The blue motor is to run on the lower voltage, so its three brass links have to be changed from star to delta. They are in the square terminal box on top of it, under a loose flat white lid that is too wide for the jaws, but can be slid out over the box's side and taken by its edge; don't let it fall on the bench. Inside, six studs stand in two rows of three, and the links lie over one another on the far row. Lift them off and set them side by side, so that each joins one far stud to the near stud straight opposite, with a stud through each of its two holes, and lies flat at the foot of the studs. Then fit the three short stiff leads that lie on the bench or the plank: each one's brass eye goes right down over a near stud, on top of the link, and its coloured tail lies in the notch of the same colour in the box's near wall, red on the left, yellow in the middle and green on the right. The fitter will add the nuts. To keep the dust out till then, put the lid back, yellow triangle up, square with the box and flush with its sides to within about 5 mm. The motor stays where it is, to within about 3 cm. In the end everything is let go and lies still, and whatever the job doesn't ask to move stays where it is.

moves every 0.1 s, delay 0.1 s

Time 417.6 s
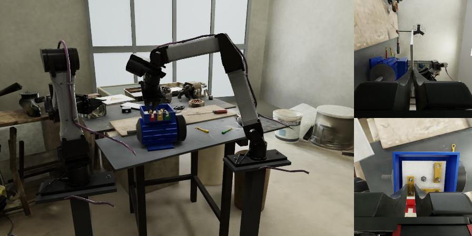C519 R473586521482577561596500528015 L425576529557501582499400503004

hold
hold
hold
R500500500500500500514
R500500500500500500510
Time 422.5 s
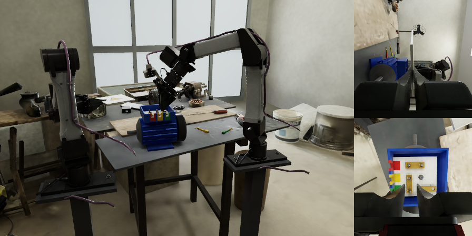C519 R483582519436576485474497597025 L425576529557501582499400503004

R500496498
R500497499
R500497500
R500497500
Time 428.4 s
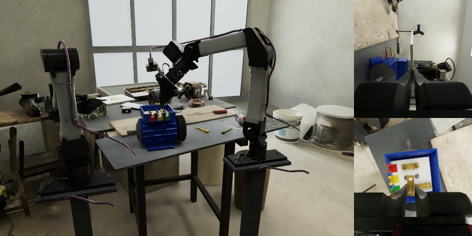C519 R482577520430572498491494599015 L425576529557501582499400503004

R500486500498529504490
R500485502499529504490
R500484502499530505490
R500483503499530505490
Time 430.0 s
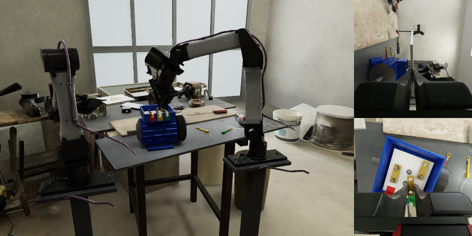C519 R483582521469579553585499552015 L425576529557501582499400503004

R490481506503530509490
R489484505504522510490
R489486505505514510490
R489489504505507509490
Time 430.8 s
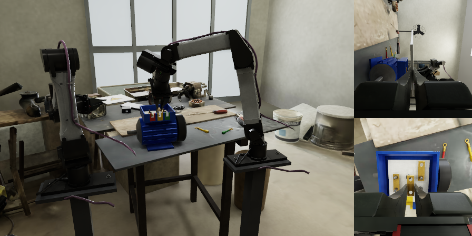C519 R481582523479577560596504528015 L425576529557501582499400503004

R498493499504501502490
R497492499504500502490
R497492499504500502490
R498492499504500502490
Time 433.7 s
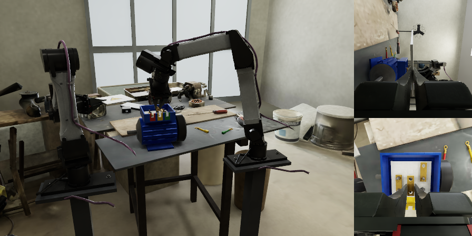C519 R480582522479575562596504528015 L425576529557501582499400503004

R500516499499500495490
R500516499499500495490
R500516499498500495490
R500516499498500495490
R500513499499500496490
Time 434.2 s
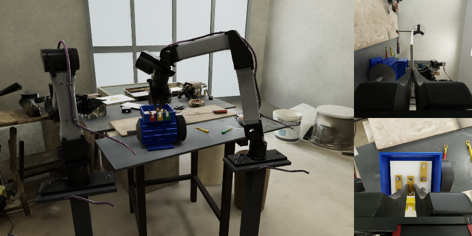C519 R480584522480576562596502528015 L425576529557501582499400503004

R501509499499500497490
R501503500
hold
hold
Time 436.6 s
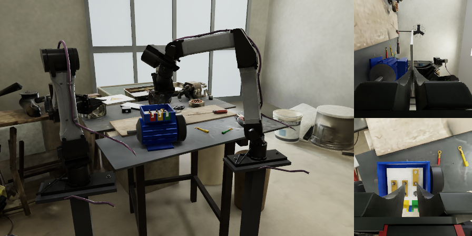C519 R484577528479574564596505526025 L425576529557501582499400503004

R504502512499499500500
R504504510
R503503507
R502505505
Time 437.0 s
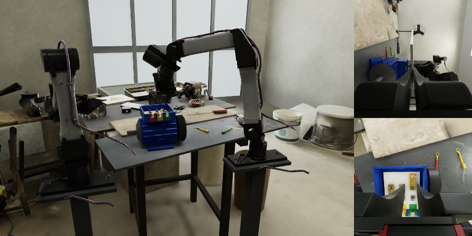C519 R485578531479574564596504526025 L425576529557501582499400503004

R501506503
R501508503
R501505503
R501502504
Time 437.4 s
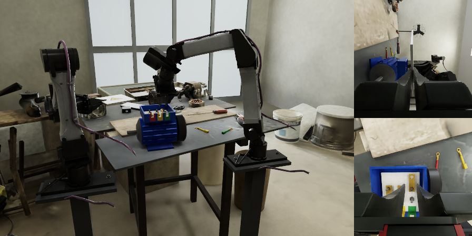C519 R485581531479575563596504527025 L425576529557501582499400503004

R501500504
R501499504
R501499503
R501499503
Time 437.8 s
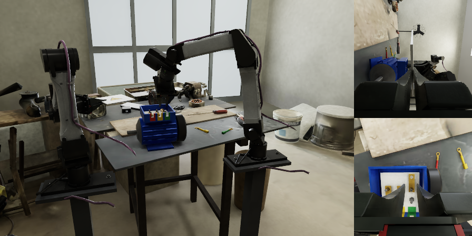C519 R485581531479575563596504527025 L425576529557501582499400503004

R501499503
R500498501
R500497500
R500497500
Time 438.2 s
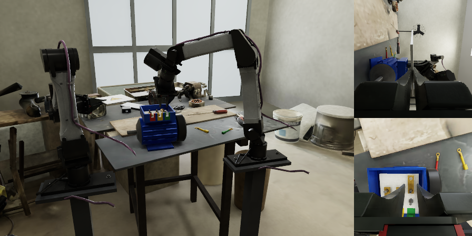C519 R485582532479575563596504527025 L425576529557501582499400503004

R500497500
R500497500
R500497500
R500497500
R500497500
R500497500
R500497500
R500497500
R500497500
R500497500
R500498500
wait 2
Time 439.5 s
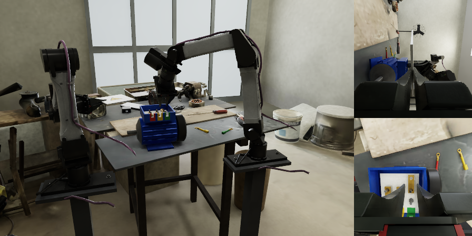C519 R485581532478575563596505527025 L425576529557501582499400503004

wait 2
R499503499500500498500
R498506497500501497500
R498508498499501496500
R498511500499501496500
R496511501500501497500
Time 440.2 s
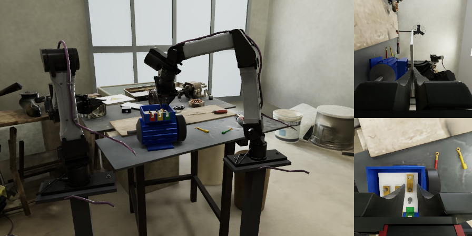C519 R486582531480576562596504527025 L425576529557501582499400503004

R495514501499501496500
R495517501499501495500
R495517501499501495500
R496513501499501496500
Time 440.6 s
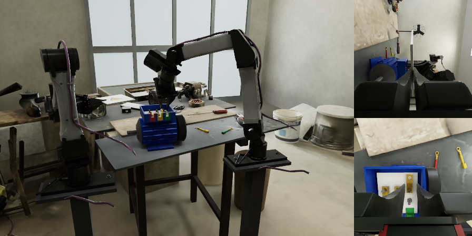C519 R486584531481577562596502527025 L425576529557501582499400503004

R496510501
R496509501
R496509501
R496509501
R496509501
R496507501
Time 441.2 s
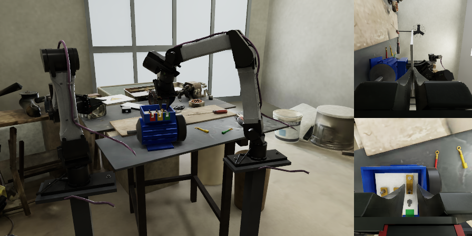C519 R486586531483577561596500527025 L425576529557501582499400503004

R497502500
R498498500
hold
hold
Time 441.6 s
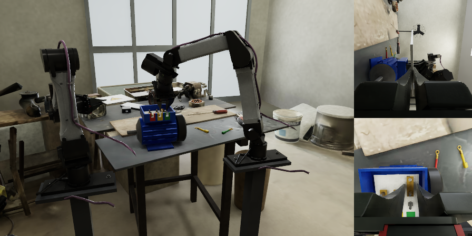C519 R485586532484577561597500526025 L425576529557501582499400503004

hold
hold
hold
R500501500
R500502500
hold
R500502500
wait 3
R500501500500500500475
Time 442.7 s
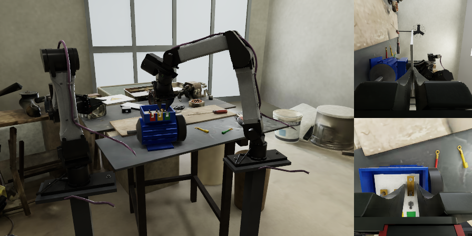C519 R485586532484577561597500526025 L425576529557501582499400503004

R500501500500500500475
R500501500500500500485
R500501500500500500485
R500501500500500500485
R501489500501500503490
R501477500503500506490
R501466499504500509490
R501456499505500512490
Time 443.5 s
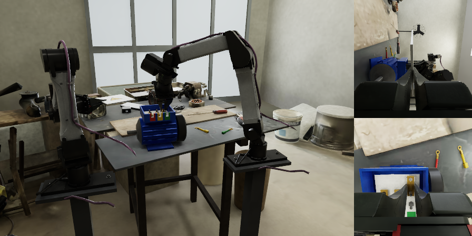C519 R485586532483577562597500526015 L425576529557501582499400503004

R502452500505500513490
R502454500505500513490
R502471493503500507490
R503484487501499503490
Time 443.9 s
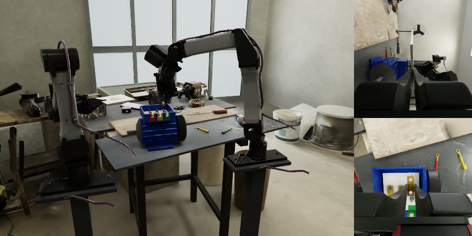C519 R485577531477573564596507526015 L425576529557501582499400503004

R504493484500499500490
R506495486499500500490
R507496488499501499490
R508497490
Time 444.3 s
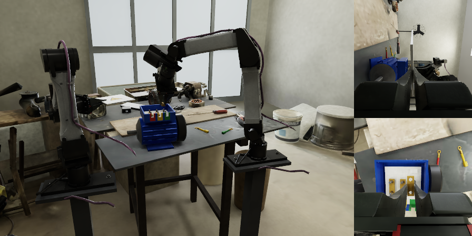C519 R486578526478575563596505528015 L425576529557501582499400503004

R506496493
R506498497
R507502498
R507504498
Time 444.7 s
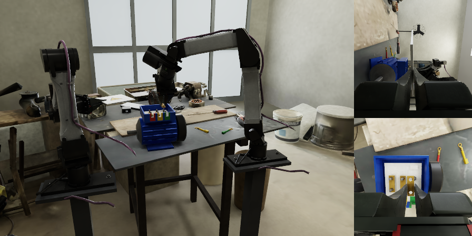C519 R486579525478575562596505528015 L425576529557501582499400503004

R506504498
R506500498
R506497498
R505495499
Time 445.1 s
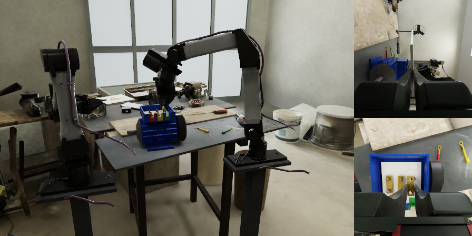C519 R486582524479575562596504528015 L425576529557501582499400503004

R505494499
R505494499
R505493499
R503493500
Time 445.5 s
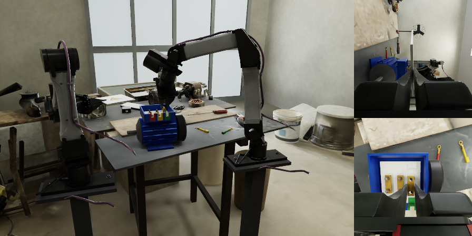C519 R487581524479575563596505527015 L425576529557501582499400503004

R502496500
hold
hold
hold
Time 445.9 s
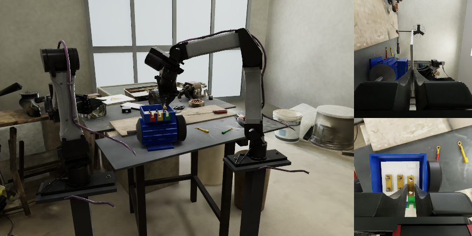C519 R487580524478574563596506527015 L425576529557501582499400503004

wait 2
R501503501500500498490
R502506502499501497490
R501509502499501497490
R501512502499501496490
R501514503499500495490
R501517502498500494490
R501520502498500493490
R501522502498500493490
R501519502498500494490
R501516502498500495490
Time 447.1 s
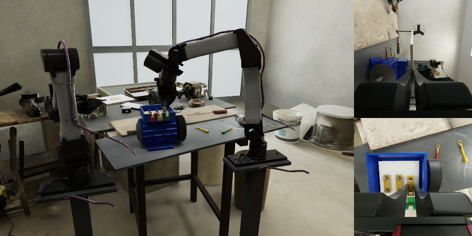C519 R488582524480576562596503527015 L425576529557501582499400503004

R501514503499500495490
R501513503499500495490
R501513503499500495490
R500513503499500496490
R501511502499500496490
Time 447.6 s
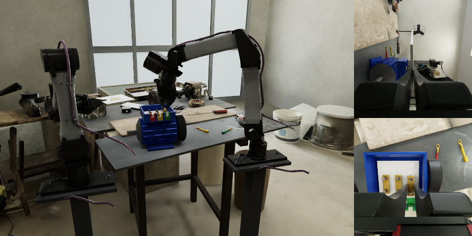C519 R487584524481576562596502527015 L425576529557501582499400503004

R501506501
hold
hold
hold
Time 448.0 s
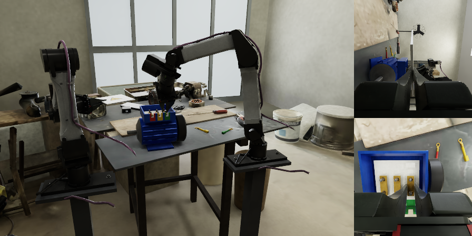C519 R487586524483577562596500527015 L425576529557501582499400503004

R500500500500500500514
R500500500500500500509
R500500500500500500507
hold
hold
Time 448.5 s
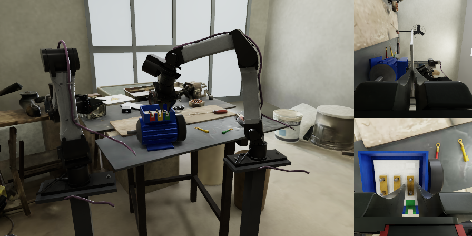C519 R487586524483577562596500527024 L425576529557501582499400503004

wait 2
R500488500501500504500
R500476500502500507500
R501465500503500510500
R501455500504500513500
R500452500504500515500
R499455500504500514500
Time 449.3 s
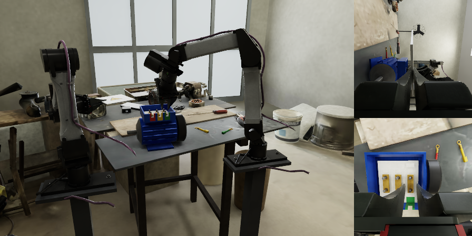C519 R488579524478574563596505527024 L425576529557501582499400503004

R505469513499501508500
R511481526494501504500
R516488535490501502500
R507490522492498503500
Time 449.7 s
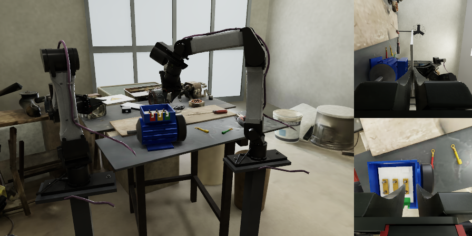C519 R494575532480576562597508522024 L425576529557501582498400503004

R504495519490496501500
R505500521488496500500
R509502530487497499500
R504499521490497501500
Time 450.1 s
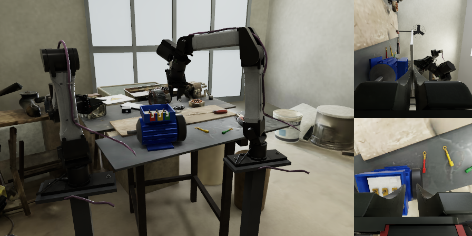C519 R500577541485583553598505519024 L425576529557501582498400503004

R502500520490496501500
R503502523488496501500
R506505530487497500500
R506516529488497500500
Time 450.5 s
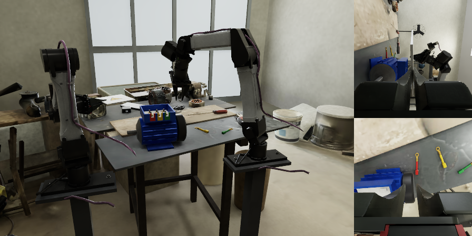C519 R505580550491590542598502517024 L425576529557501582498400503004

R502523523490496502500
R499525517491496502500
R495528512494497503500
R491532508497497504500
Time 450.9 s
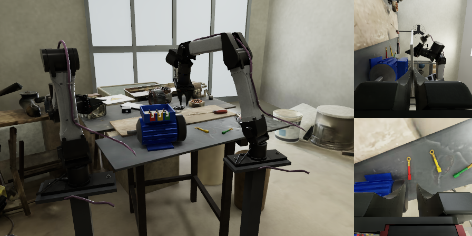C519 R508590557494594533598500518024 L425576529557501582498400503004

R491537502497498504500
R496530496495498502500
R497530495495499501500
R495526497497499502500
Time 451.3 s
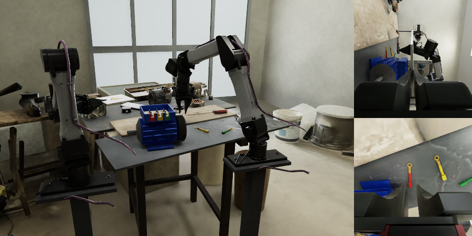C519 R507600558493594532598501519024 L425576529557501582498400503004

R495526497497499502500
R496525496496499502500
R495521496496499502500
R495516496497499503500
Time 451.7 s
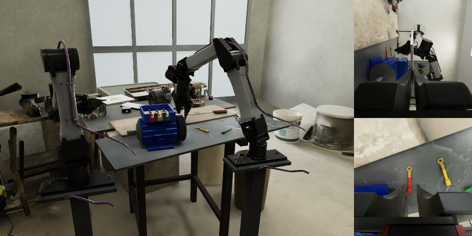C519 R507608558493595531598501519024 L425576529557501582498400503004

R495512497498499503500
R495511497498499503500
R495511497498500503500
R495512496497500502500
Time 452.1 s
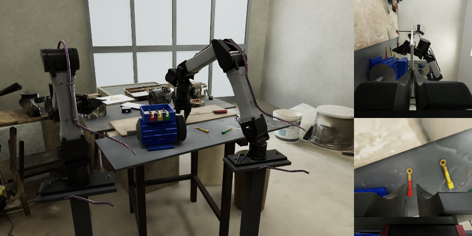C519 R506611558492595532598501519024 L425576529557501582498400503004

R496512496497499502500
R495511497498499502500
R495507497498499503500
R495505497498499503500
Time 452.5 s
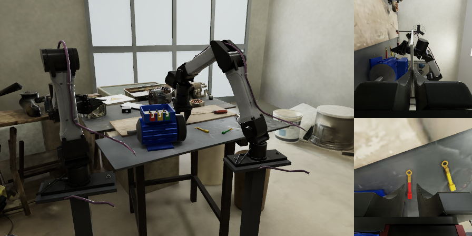C519 R507613558493595531598501519024 L425576529557501582498400503004

R495504497498500503500
R495503497498500503500
R495503497498499503500
R495503497498499503500
R496503497
